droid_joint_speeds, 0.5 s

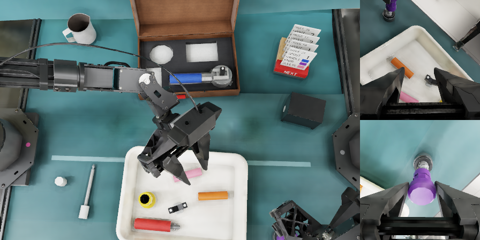R joints 40 -2 32 -1 60 -174, -197 -227 96, 3 0 -100, -84 -54 -2, 37. L joints 9 14 10 -61 55 80, -74 -26 177, -66 -46 -60, -68 70 22, 41. Camera -159 -11 792, 30 3 -95, 2 -100 -2

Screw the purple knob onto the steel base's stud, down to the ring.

[0.00, 0.01, 0.00, 0.00, 0.00, 0.00, 1.00, 0.00, 0.00, 0.00, 0.00, 0.00, 0.00, 0.41]
